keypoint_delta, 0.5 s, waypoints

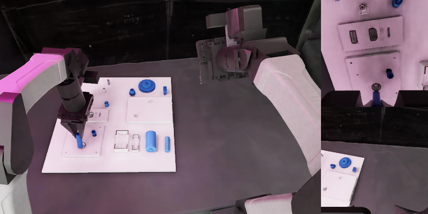R 150 485 503, -16 66 73, 98 0 22, 73. L -233 638 417, 0 100 3, 99 0 -11, 13. Camera 706, 1 77 63, 100 -1 0

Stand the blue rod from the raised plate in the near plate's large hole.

R500500500 L501509505487500503512501500
